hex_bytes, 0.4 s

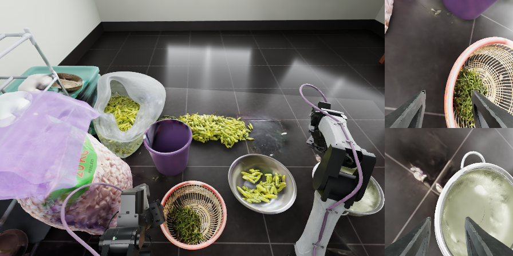R 553 664 514, 58 82 2, 51 -34 -79, 38. L -139 682 279, 13 79 60, 92 -32 22, 50. Camera 820, -1 71 70, 100 1 0

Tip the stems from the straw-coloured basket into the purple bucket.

8027FD8008018018019157A18088CA82E80C795727
